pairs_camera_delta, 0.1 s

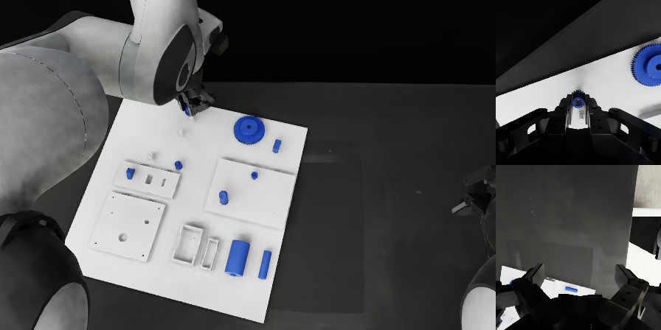R 249 97 507, 0 35 94, 1 94 -35, 85. L -114 -115 865, 0 37 93, 83 52 -20, 14. Camera 822, 0 -38 -93

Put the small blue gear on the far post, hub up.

L: position x=+1 y=+1 z=+2 rotation rx=-0.5 ry=+0.3 rz=+0.1 grip=-14
